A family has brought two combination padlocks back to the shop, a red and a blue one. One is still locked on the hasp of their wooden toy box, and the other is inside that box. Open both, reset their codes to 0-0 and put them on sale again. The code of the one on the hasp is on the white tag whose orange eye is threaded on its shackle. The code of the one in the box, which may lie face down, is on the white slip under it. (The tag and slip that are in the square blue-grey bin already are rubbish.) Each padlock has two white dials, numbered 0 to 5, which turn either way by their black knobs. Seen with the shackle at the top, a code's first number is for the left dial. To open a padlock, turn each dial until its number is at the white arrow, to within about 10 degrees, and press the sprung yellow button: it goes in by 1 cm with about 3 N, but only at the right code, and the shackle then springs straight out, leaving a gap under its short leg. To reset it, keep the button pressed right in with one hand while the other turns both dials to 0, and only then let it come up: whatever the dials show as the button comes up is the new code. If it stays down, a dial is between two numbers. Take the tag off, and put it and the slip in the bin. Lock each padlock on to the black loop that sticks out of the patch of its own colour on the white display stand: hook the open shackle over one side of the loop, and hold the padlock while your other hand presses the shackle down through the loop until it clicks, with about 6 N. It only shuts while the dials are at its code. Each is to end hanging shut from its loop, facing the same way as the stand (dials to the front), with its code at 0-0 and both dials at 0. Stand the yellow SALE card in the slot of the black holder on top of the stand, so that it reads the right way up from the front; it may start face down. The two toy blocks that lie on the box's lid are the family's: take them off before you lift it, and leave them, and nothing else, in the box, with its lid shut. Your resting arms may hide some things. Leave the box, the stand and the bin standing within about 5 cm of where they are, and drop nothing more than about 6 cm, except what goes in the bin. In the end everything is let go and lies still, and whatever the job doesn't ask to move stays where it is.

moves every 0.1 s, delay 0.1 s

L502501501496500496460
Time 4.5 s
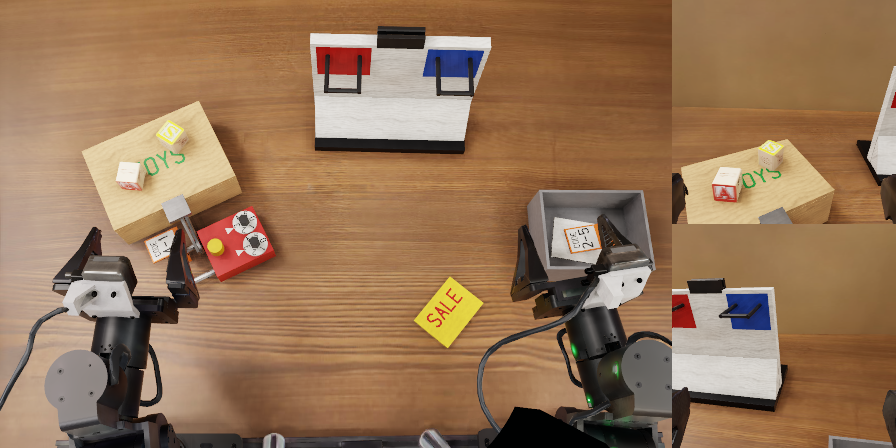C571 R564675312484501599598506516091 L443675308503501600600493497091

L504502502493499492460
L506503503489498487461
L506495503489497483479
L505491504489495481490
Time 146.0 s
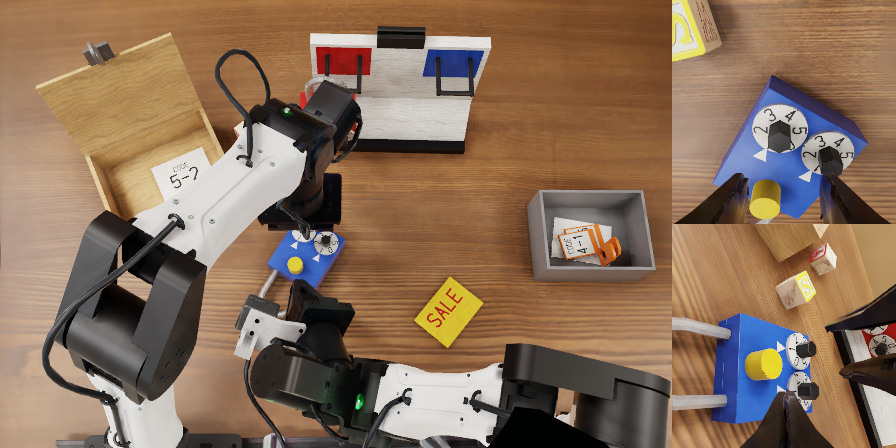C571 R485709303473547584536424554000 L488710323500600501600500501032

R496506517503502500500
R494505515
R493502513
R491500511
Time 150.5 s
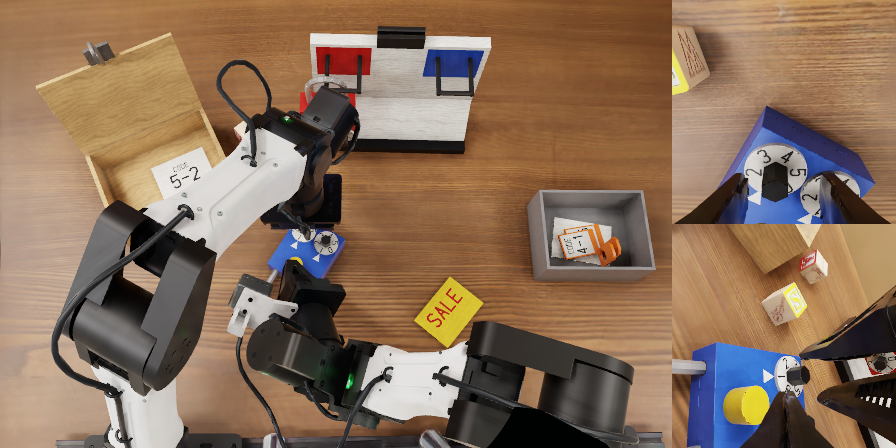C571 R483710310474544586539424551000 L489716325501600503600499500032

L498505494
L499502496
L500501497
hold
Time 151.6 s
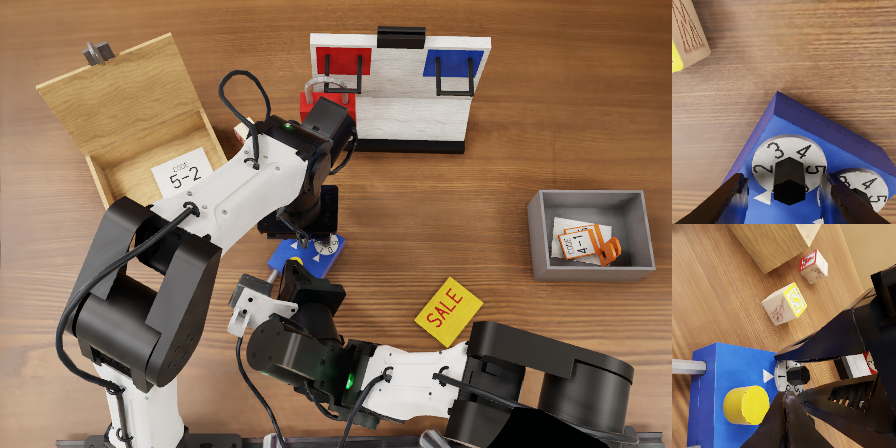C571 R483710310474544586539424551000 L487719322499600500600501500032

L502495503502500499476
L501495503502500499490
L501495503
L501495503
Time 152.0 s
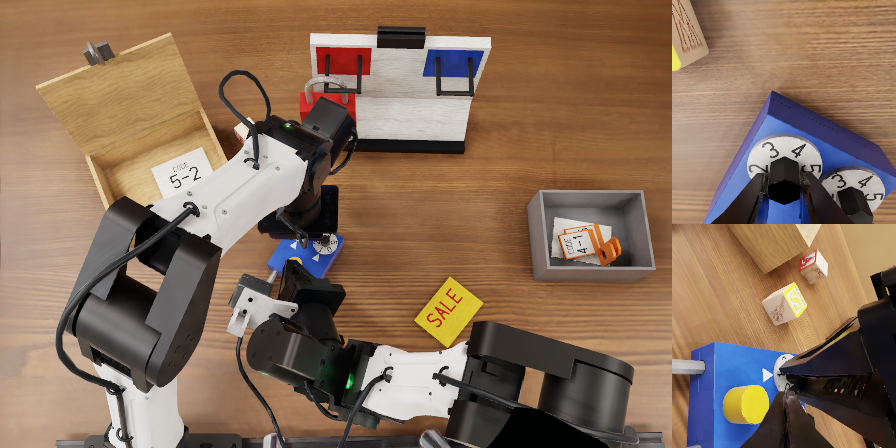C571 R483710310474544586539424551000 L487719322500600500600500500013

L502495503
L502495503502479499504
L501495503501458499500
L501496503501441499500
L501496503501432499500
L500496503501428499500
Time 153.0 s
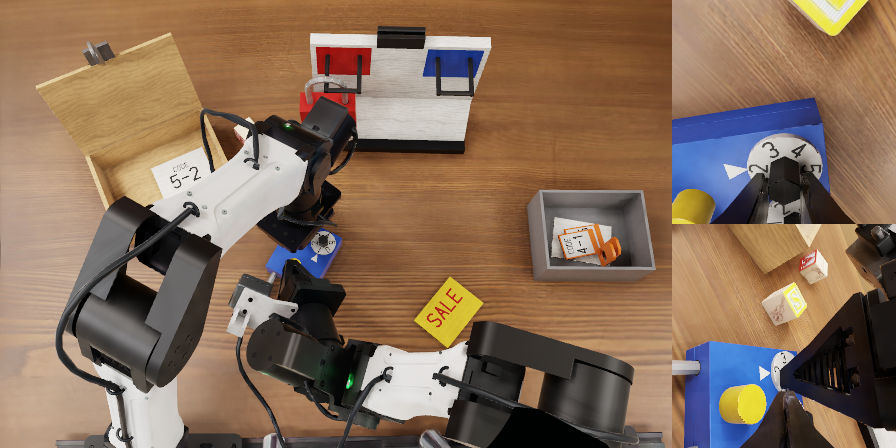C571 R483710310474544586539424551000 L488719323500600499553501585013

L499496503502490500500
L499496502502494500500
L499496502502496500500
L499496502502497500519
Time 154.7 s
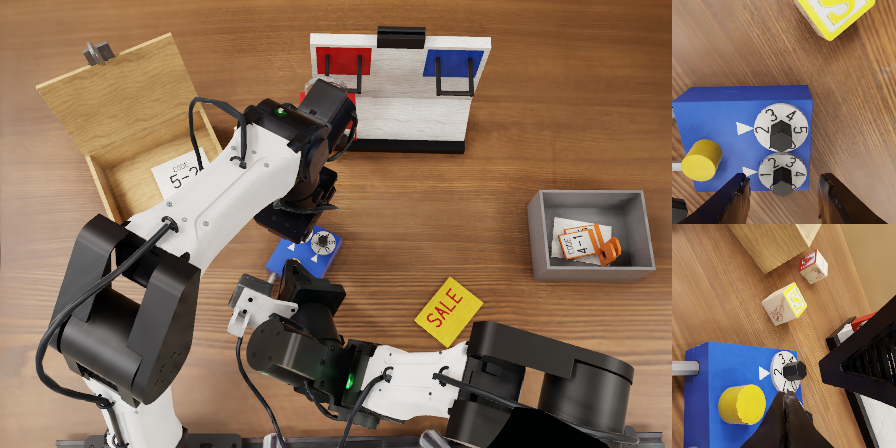C571 R483710310474544586539424551000 L487709323500600501547499588033

L521496495501503499500
L528496490501504499500
L525497492
L520497495
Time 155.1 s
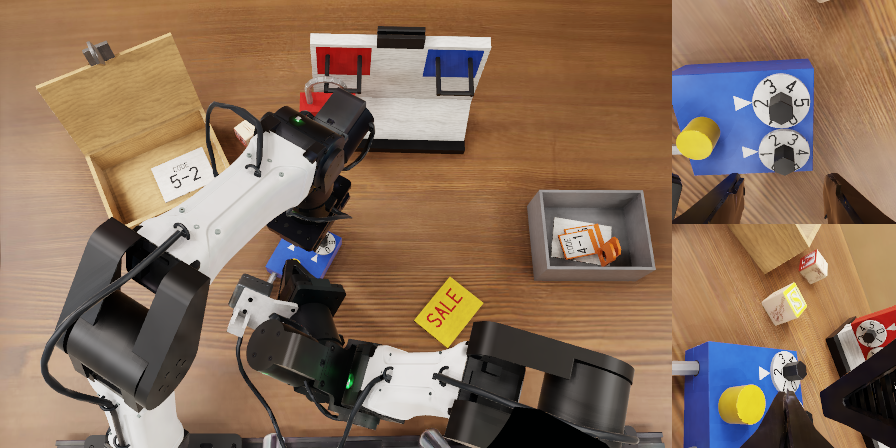C571 R483710310474544586539424551000 L493709320500600501551499586036

L510499498500500500500
L505500497
L503509498499500501500
L503517498497500501500
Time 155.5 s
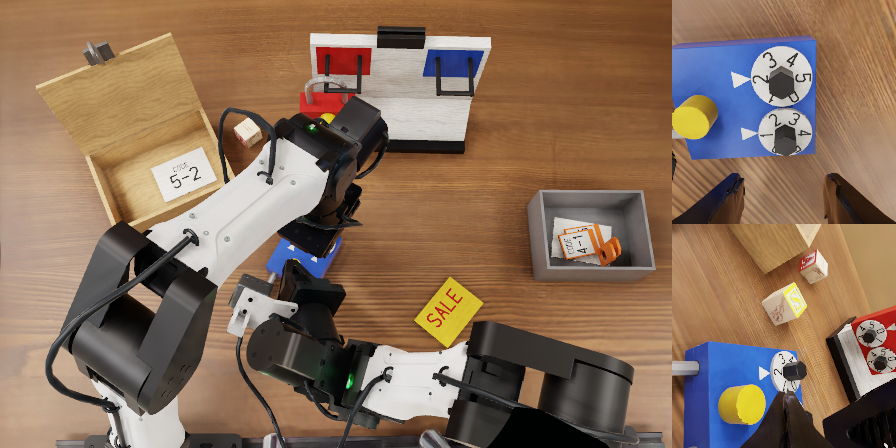C571 R483710310474544586539424551000 L495709319500600501550499587036

L502518496497501502500
L501524494496501502500
L500528494496501503500
L500528493495501503500
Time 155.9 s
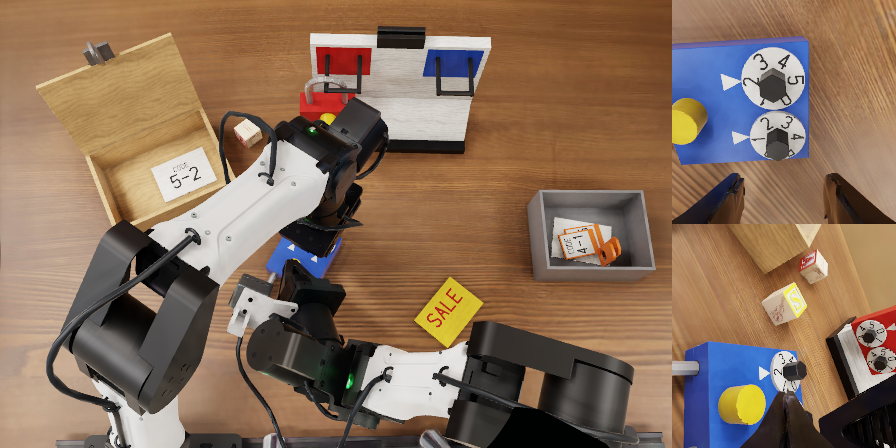C571 R483710310474544586539424551000 L495712320501600503550497587036

L500526493495501503500
L500524493496501502500
L500522493496501502500
L500515494497501502500
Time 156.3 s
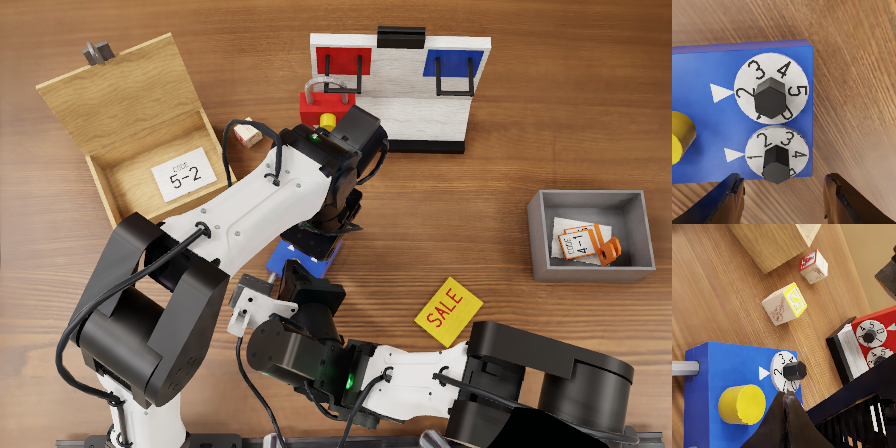C571 R483710310474544586539424551000 L495715320500600503550498587036

L502509496498501501500
L502508496
L501508495
L501508495
L501508496
L502508496
L502508496
L501508496
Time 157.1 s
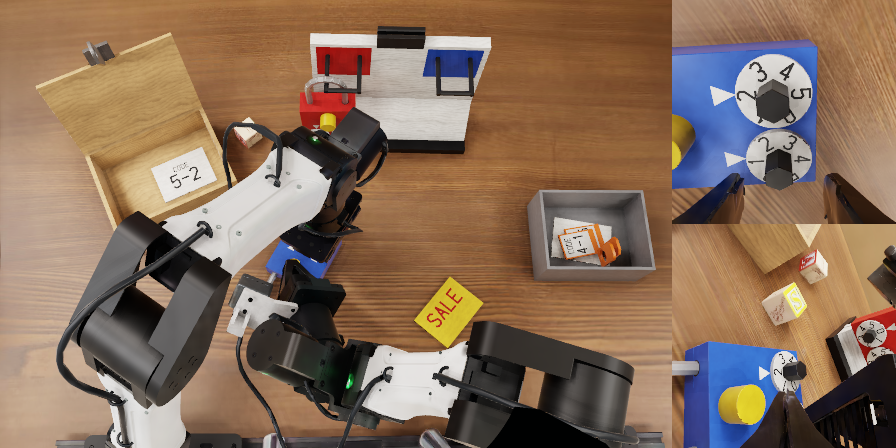C571 R483710310474544586539424551000 L495716319501600503550497586036

L500507496
L500507497
L500504498
L500502499
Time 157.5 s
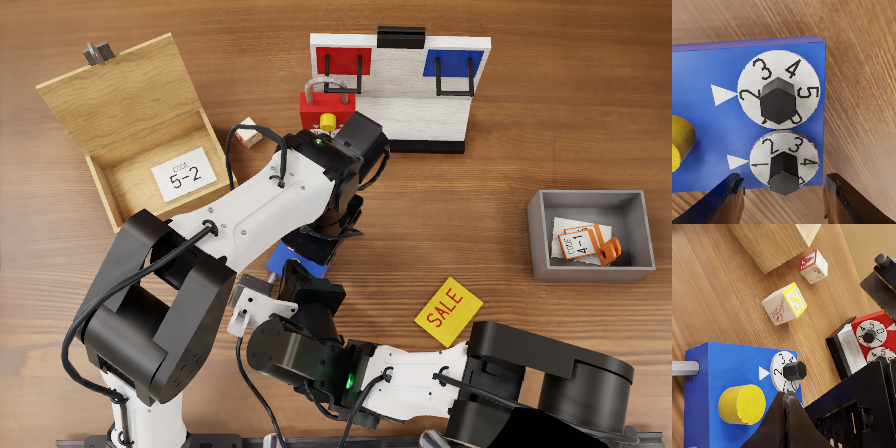C571 R483710310474544586539424551000 L495717318499600501551499586036

hold
hold
L500500500499500500472
L500500500500500500472
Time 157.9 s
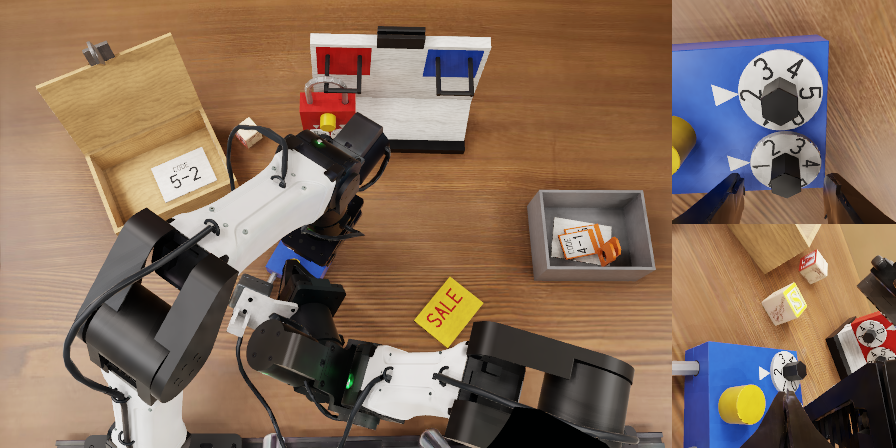C571 R483710310474544586539424551000 L495718318499600501551500586021

L501500500500500500488
hold
L500499500500500500495
L500500500500500500495
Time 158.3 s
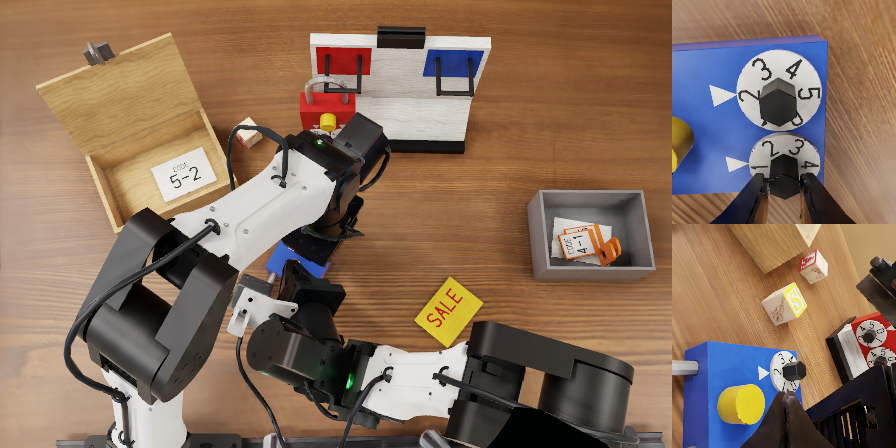C571 R483710310474544586539424551000 L495718318499600501551500586013

L500500500500520500504
L500500500500540501500
L500499500500557501500
L500499500501566501500
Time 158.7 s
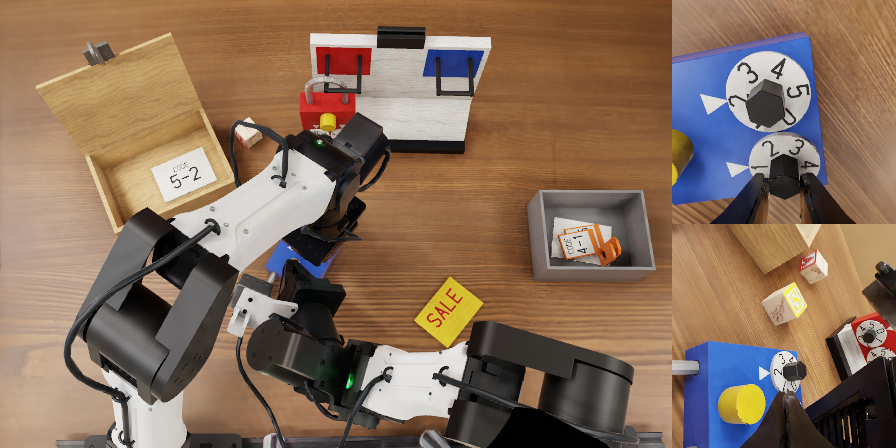C571 R483710310474544586539424551000 L495718318499600501577500564013

L501499501501571501500
L501500501501573501500
L501500501501574500500
L502499502501574500500
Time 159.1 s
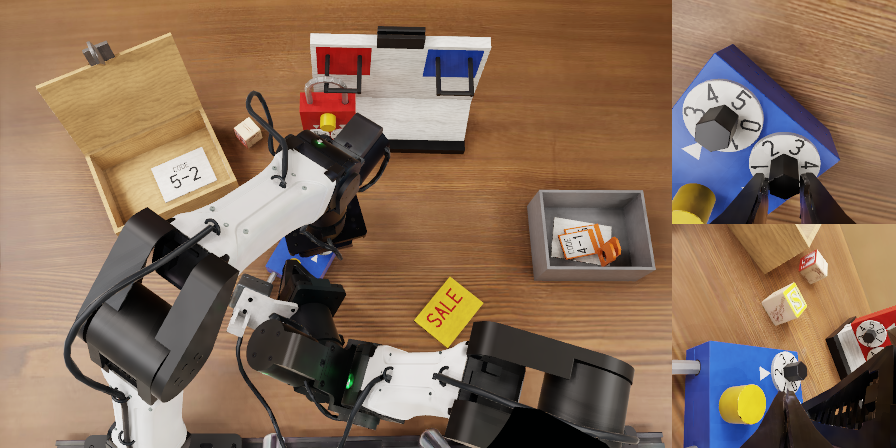C571 R483710310474544586539424551000 L495718318499600502600501501013

L502500501501575500500
L503500501500575500500
L503500501500575500500
L503500501500574499500
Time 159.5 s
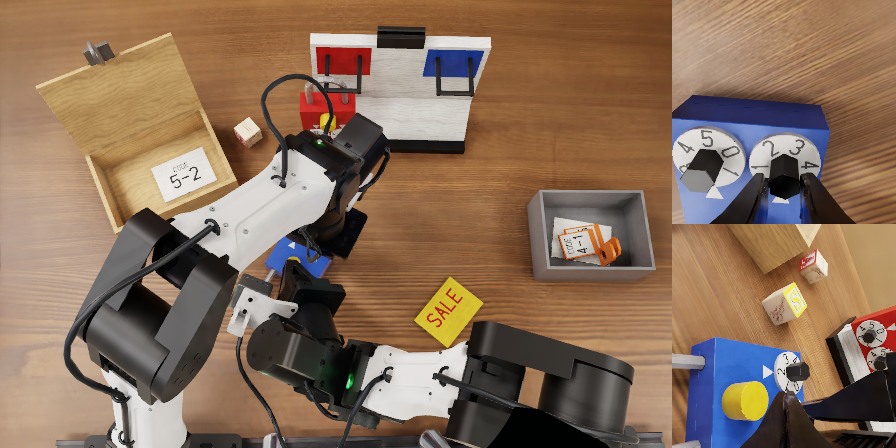C571 R483710310474544586539424551000 L494718318498600502582503442013

L504500501499554499500
L504500501499534498500
L504500501499518498500
L504500501499509498500
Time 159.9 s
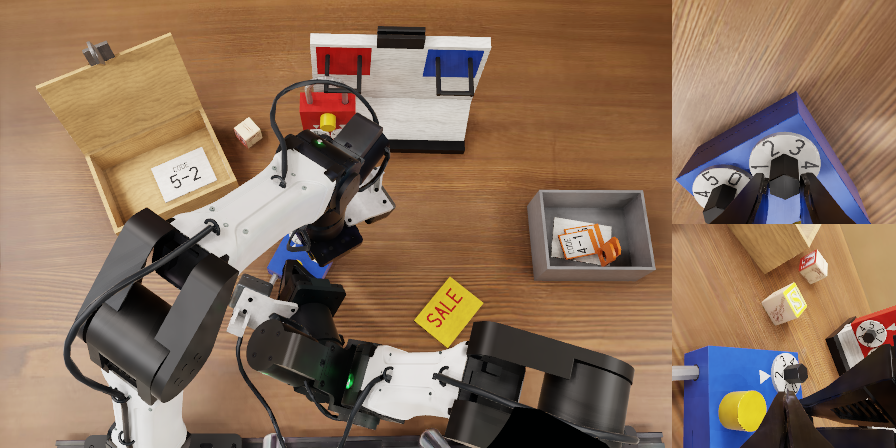C571 R483710310474544586539424551000 L494718318499600502551502414013

L504500501499505497500
L504500501499503497500
L504500501499502498490
L504500501499501498504
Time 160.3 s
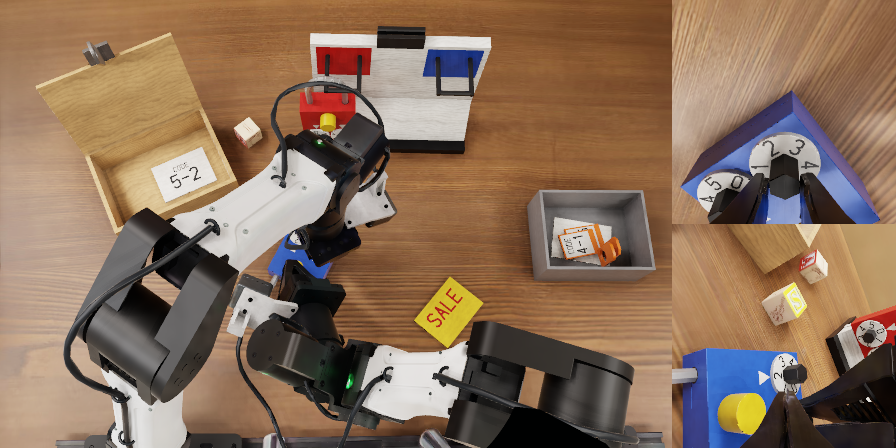C571 R483710310474544586539424551000 L494718318499600502546502411013

L504500501
L503500501
L502500501
L501500502
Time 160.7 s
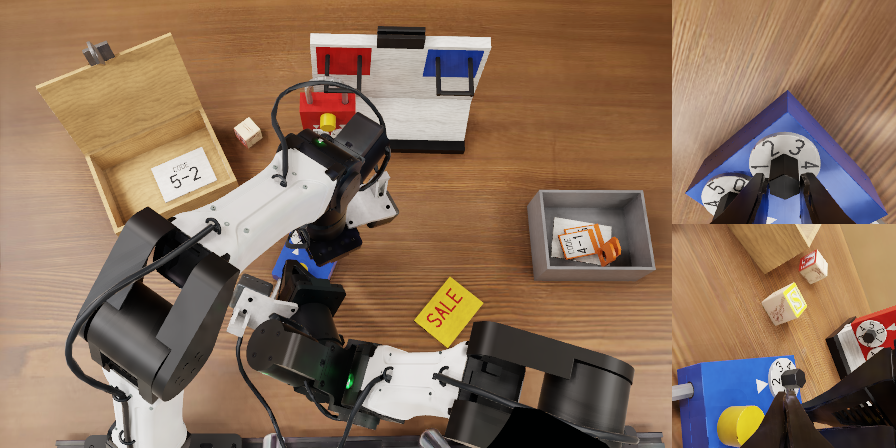C571 R483710310474544586539424551000 L495718318500600501546501411013

hold
hold
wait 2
R506502497500495500500 L500499501500490500500
R512503494500490500500 L500499501500481500500
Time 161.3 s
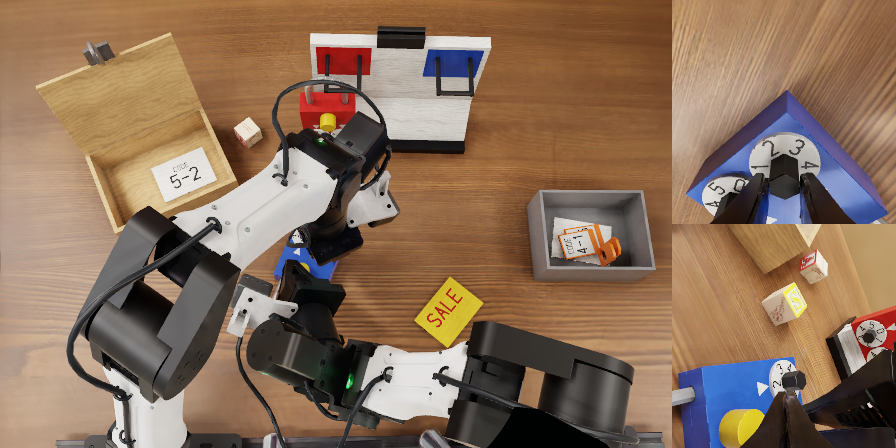C571 R482709310472543586540424551000 L496718318501600501547500412013

R517514491499488497500 L500500500500483500500
R517524492498488493500 L499499500500488500500
R512523493498490492500 L498500499500493500500
R509524494497494493500 L498500499500496500500
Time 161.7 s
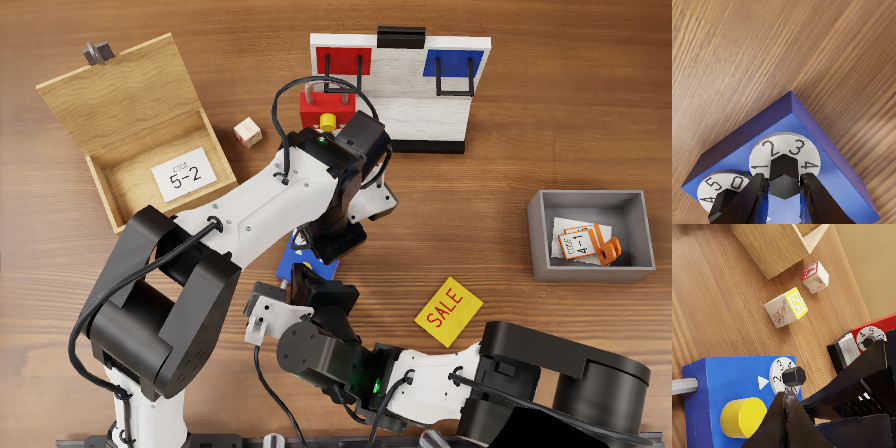C571 R486710308463542583536424554000 L496718318501600501557500418013

R507526495498496494500 L498500499
R507529496498498495500 L498500499
R510531496497499494500 L499500498
R510526496497499494500 L499500498
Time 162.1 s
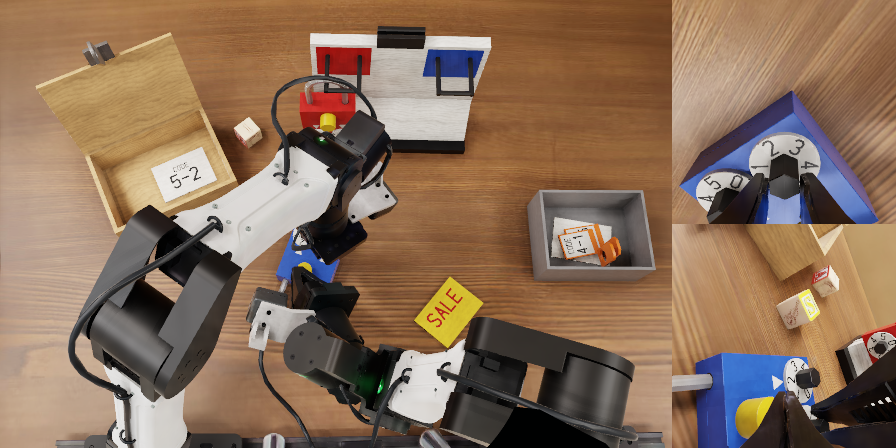C571 R485714308462542582534424555000 L496718318501600501559500419013

R509523497498499495500 L498500499
R509524497498499496500 L498500499
R511525497497499495500 L499500498
R510522497497499494500 L499500498
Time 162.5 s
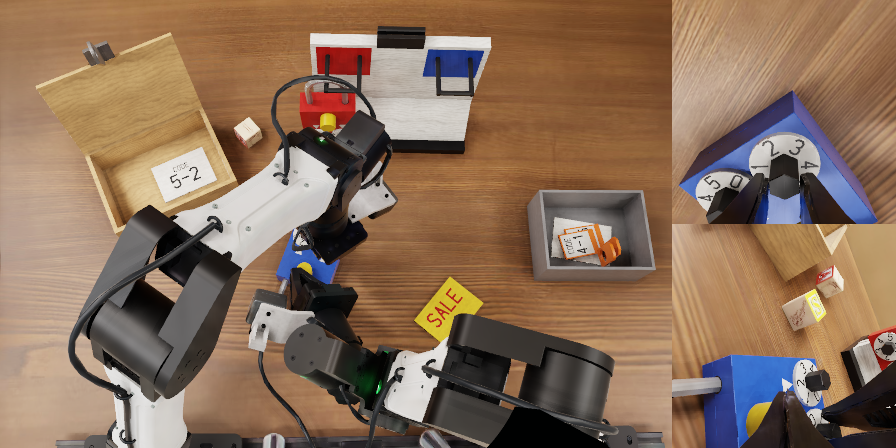C571 R484715308460540582536424554000 L496718318501600501559500419013

R508520497497499494500
R506518498497499495500 L498500499
R507518498497499495500
R506518498497499495500
R507518498497499495500
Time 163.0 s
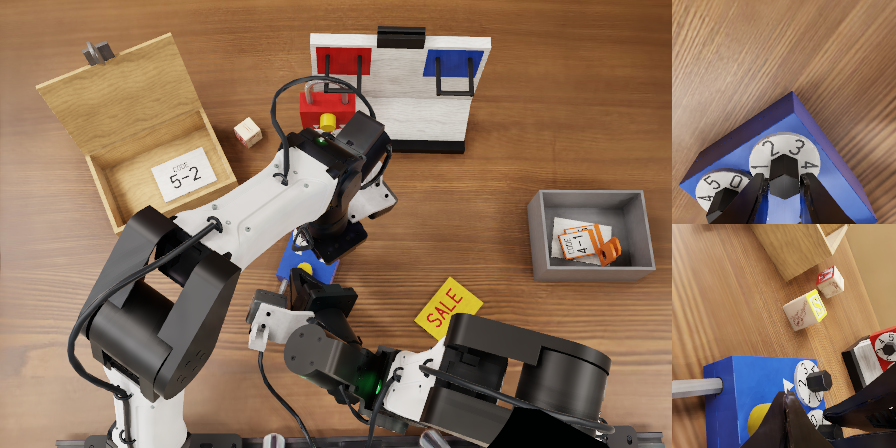C571 R484715308460540582535424554000 L496718318502600501559500419013

R507518498497499495500
R506518498497499495500
R507518498497500495500
R506515498498500496500
R505511498498500497500
R505511498498500497500
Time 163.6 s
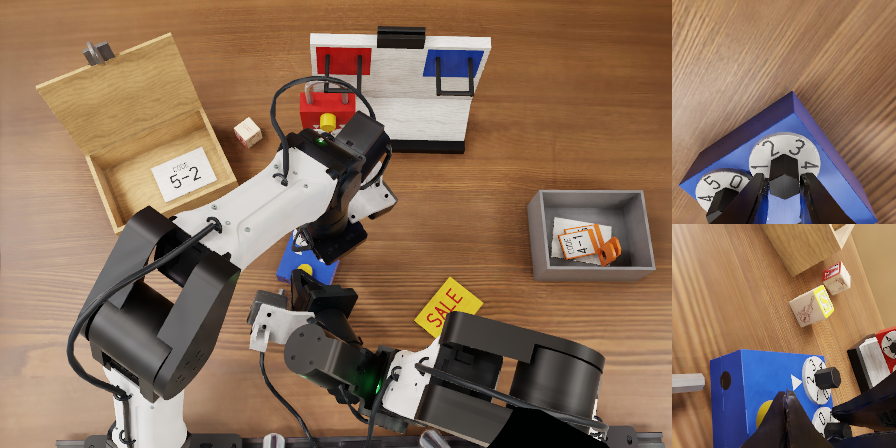C571 R484717308461542582534424555000 L496718318502600501559500419013

R505510499498500497500
R506510499499500497500
R505510499499500497500
R506510498498500496500
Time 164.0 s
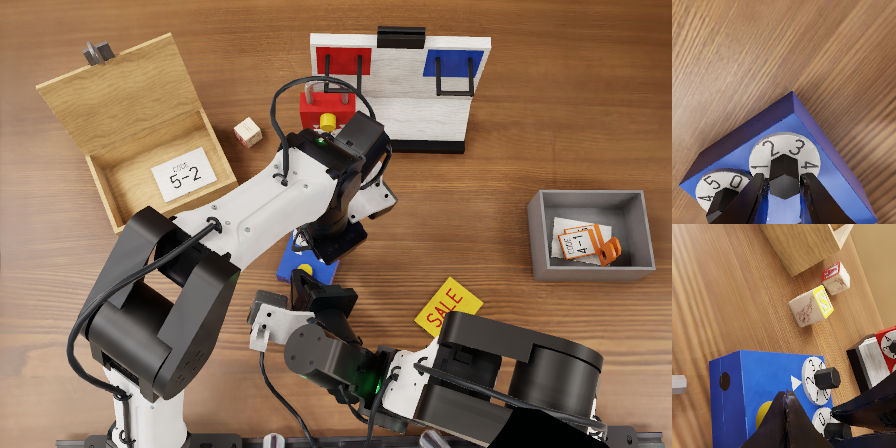C571 R484716309461541582535424555000 L496718318502600501559500419013

R506510498498500496500
R505508498498500497500
R505508498498500497500
R505508498498500497500
R505508498498500497500
R505508498498500497500
R505508498498500497500
R505508498499500497500
R505508498498500497500
R505508498498500497500
R505508498498500497500
R505508498498500497500 L500500500500479500500
R505508498498500497500 L500500500500458500500
R505508498498500497500 L500500500500441500500
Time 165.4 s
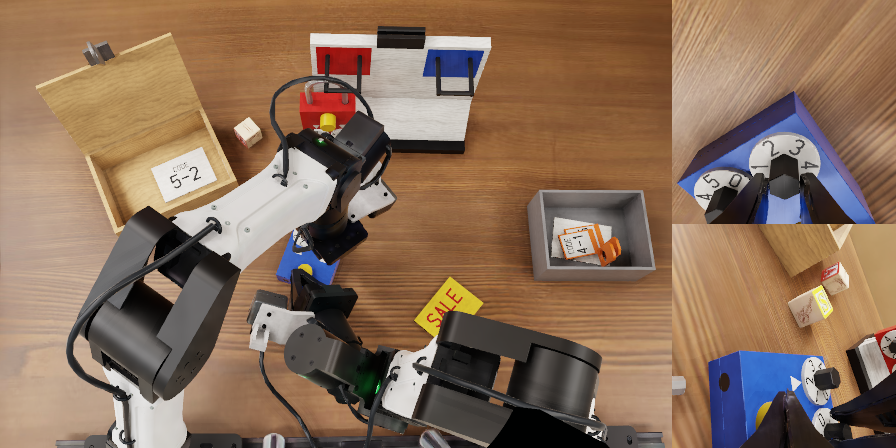C571 R484717309461541582535424555000 L496718318502600501570500428013

R505508498498500497500 L500500500499432499500
R505508498498500497500 L499500501499428499500
R505508498498500497500 L499500501499426499500
R505508498498500497500 L499500501499446500500
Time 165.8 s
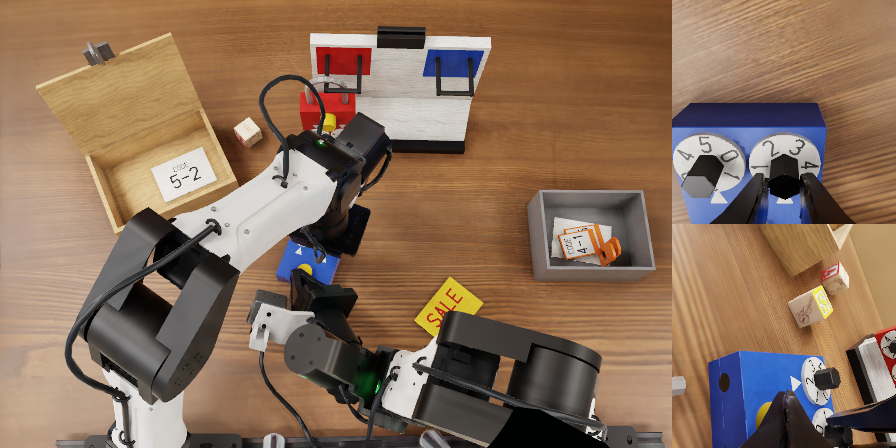C571 R484716309461541582535424555000 L497718318502600502599498486013

R505508498498500497500 L498500501500466501500
R505508498498500497500 L498500501500483501500
R505509498498500497500 L498501501500491501500
R505509498498500497500 L498501501500495501500
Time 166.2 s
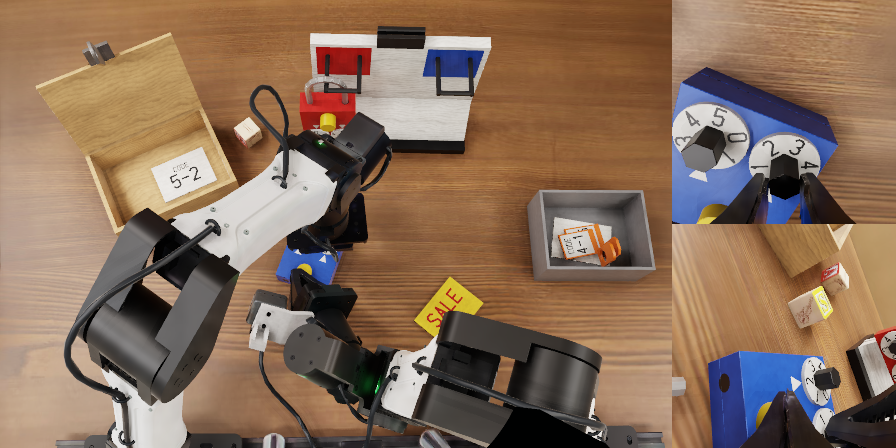C571 R484716309461541582535424555000 L497717318502600501599498512013

R505508498498500497500 L498501501500496502500
R505509498498500497500 L498500501500498502519
R505508498498500497500 L498500501501499501519
R505508498498500497500 L499500503501500501511
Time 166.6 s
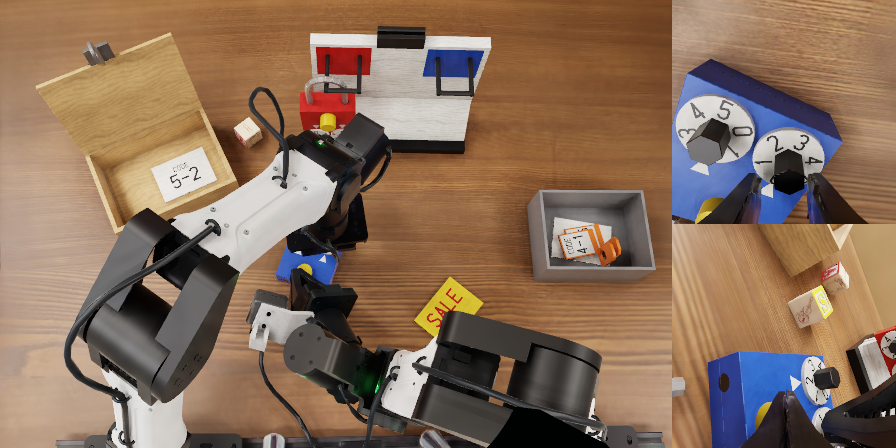C571 R484716309461541582535424555000 L496718317500600500599500516031

R505508498498500497500 L501499505
R505508498 L502498506
R505508498 L503498505
R505508498 L506485508504501498500
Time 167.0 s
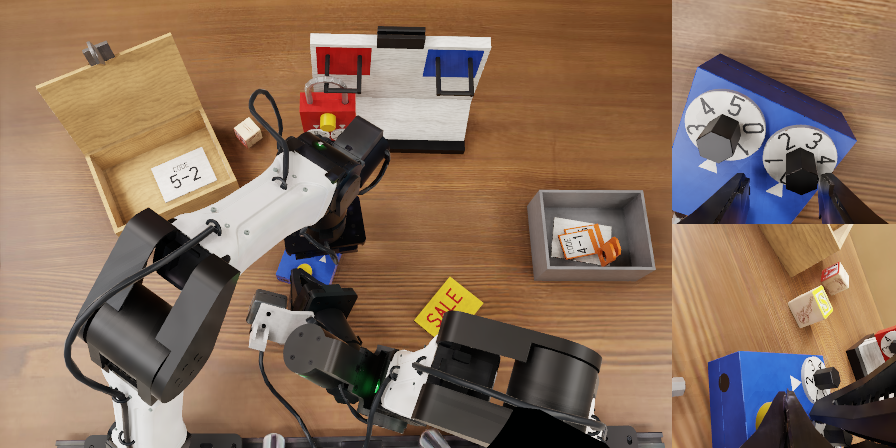C571 R484717309461541582535424555000 L495718317499600500599501516031

R505508498 L508471511505501496500
R505508498 L508462510505501496500
R505508498 L506457508505500496500
R505508498 L504471504504500497500
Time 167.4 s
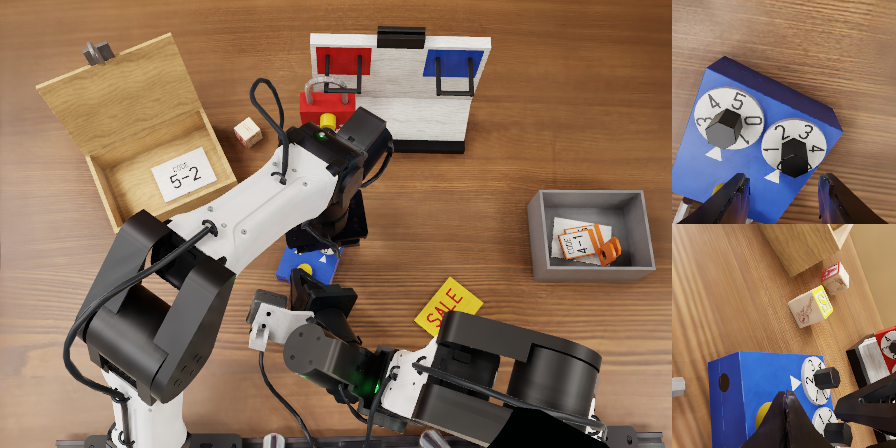C571 R484717309461541582535424555000 L496712318499600500599501516031

R505508498 L502487502502500498500
R505508498 L497491502502500498500
R505508498 L494487505503499498500
R505508498 L485487508503498498500
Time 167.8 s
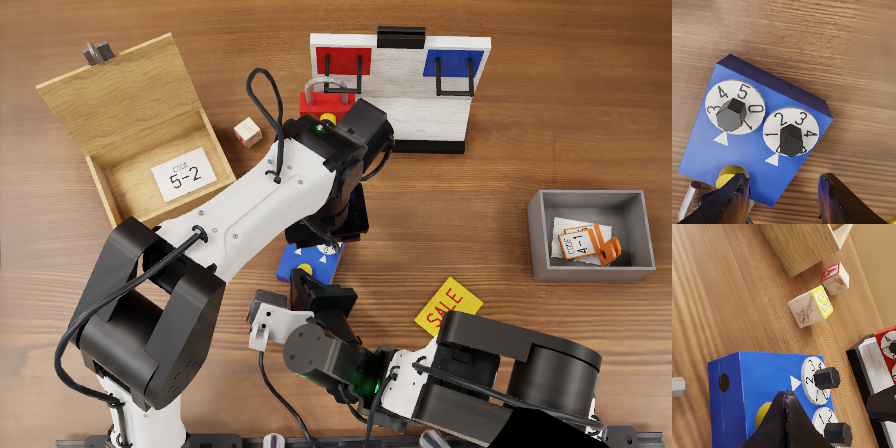C571 R484717309461541582535424555000 L496710318500600501599500516031

R505508498 L478488510503497498500
R505508498 L479488509503498498500
R505508498 L483490504
R505508498 L491496499501501499500
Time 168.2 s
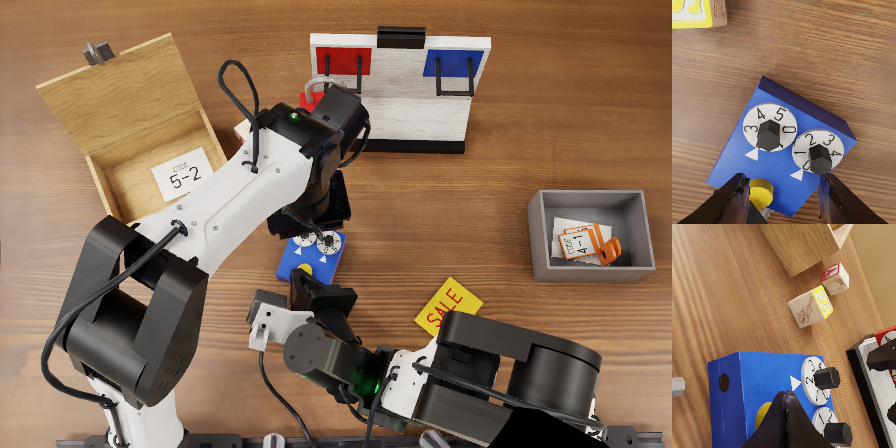C571 R484717309461541582535424555000 L490709322500600502598500521031

R505508498 L495500497499502500500
R505508498 L497505497
R505508498 L498509498
R505508498 L498514498
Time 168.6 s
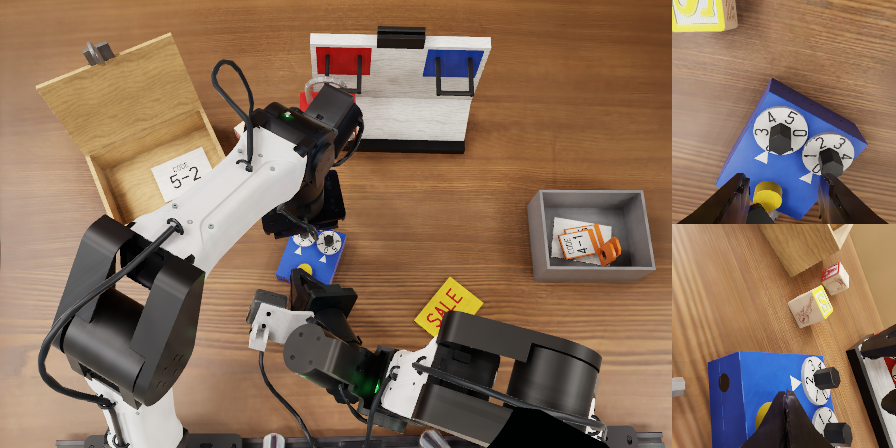C571 R484717309461541582535424555000 L489710322500600502598500521031

R505508498 L497515497
R505508498 L497515497
R505508498 L497514497
R505508498 L497511497
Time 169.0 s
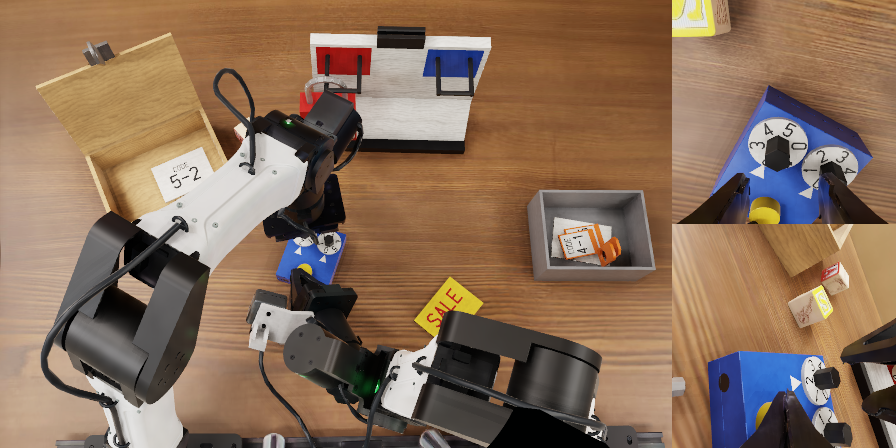C571 R484717309461541582535424555000 L489713322500600502598499521031

R505508498 L497511497
R505508498 L497512497
R505508498 L497513497
R505508498 L496511497
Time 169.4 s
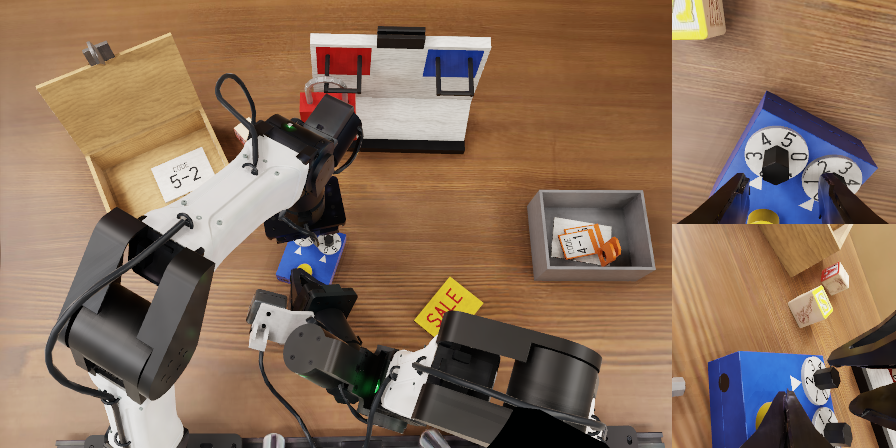C571 R484717309461541582535424555000 L489716322500600502598499521031

R505508498 L496507497
R505508498 L497505497
R505508498 L497505497
R505508498 L497505497
R505508498 L497505497
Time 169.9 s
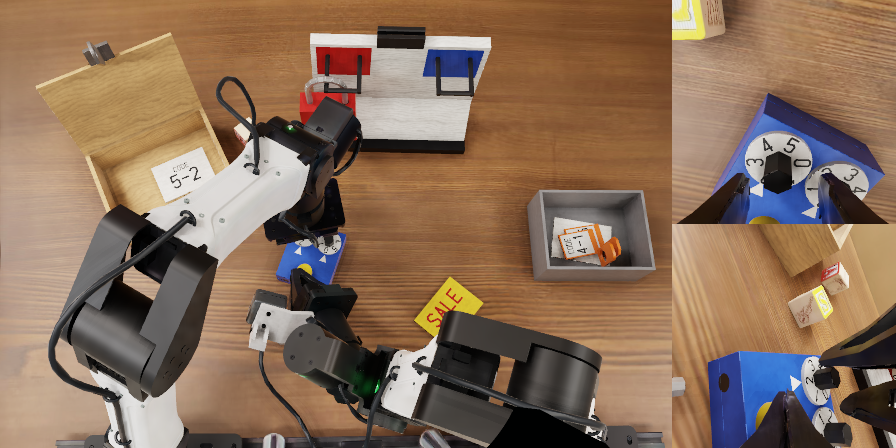C571 R484717309461541582535424555000 L489717322500600502598500521031

R505508498 L498503498
R505508498 L500502499
R505508498
R505508498
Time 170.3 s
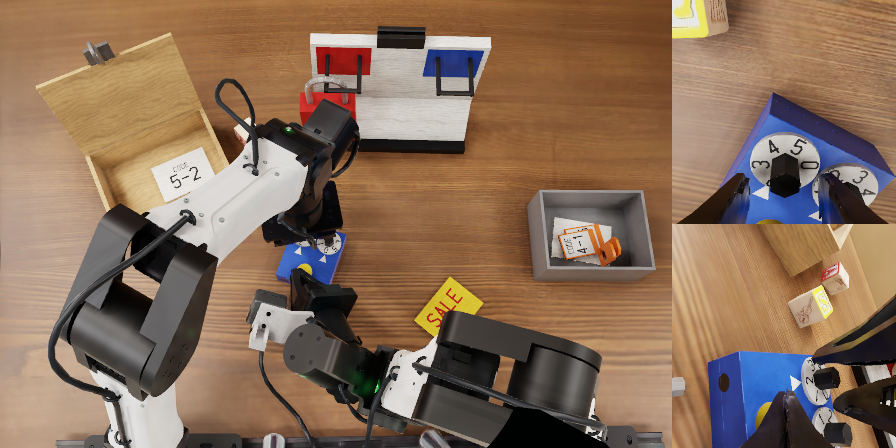C571 R484717309461541582535424555000 L488717321500600501598500520031

R505508498
R505508498
R505508498
R505508498 L500500499500499500477
R505508498 L500500499500499500477
R505508498 L500500500500499500490
